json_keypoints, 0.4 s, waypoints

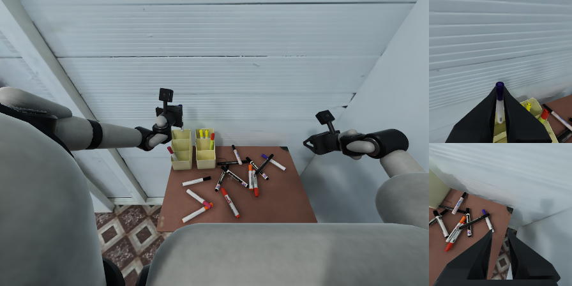R 513 -312 194, 68 24 -70, 33 -94 0, 29. L 640 208 268, 95 -26 -17, -27 -96 -2, 12. Base. Camera 63 58 654, 70 0 -72, 0 -100 0
{"right": {"points": [431.5, -340.6, 277.9, 504.4, -289.3, 194.0, 520.6, -335.3, 194.1]}, "left": {"points": [526.2, 239.0, 288.3, 636.1, 192.7, 267.3, 644.5, 223.3, 267.9]}, "base": [0.0, 0.0, 0.000]}

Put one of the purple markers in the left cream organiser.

{"right": {"points": [409.7, -267.4, 272.5, 469.9, -218.5, 177.6, 487.8, -264.8, 178.1]}, "left": {"points": [528.0, 242.3, 228.5, 640.0, 202.4, 209.0, 645.1, 221.7, 209.3]}}
